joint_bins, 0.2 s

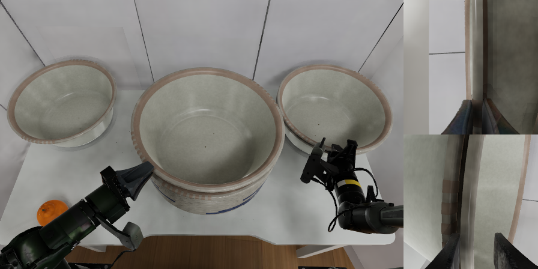R joints -12 94 -11 0 -55 -89, 339 -365 152, 89 -19 -40, 40 -8 92, 21. L joints -45 37 -17 1 -10 91, 198 119 321, 73 -67 -13, -10 9 -99, 8. Camera -5 -2 804, 51 2 -86, 2 -100 -1

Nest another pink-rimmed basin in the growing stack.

128 128 128 128 128 128 50 128 129 132 131 123 126 0
